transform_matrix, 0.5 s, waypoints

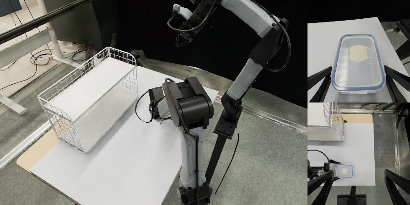R 282 -278 323, 48 -1 -88, 1 -100 2, 98. L 228 -144 50, -8 -83 -55, -99 10 0, 98. Camera -19 528 774, 34 -63 -70, -88 -48 0
right matrix: 0.876 0.007 0.483 0.282 0.014 -1.000 -0.011 -0.278 0.483 0.017 -0.876 0.323; gripper: 0.098
left matrix: -0.057 -0.995 -0.084 0.228 -0.546 0.102 -0.831 -0.144 0.836 -0.001 -0.549 0.050; gripper: 0.098

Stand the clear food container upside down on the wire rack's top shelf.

right matrix: 0.818 -0.005 0.575 0.316 -0.176 -0.954 0.242 -0.236 0.547 -0.300 -0.781 0.313
left matrix: -0.061 -0.995 -0.076 0.228 -0.545 0.097 -0.833 -0.145 0.836 -0.009 -0.549 0.050; gripper: 0.076
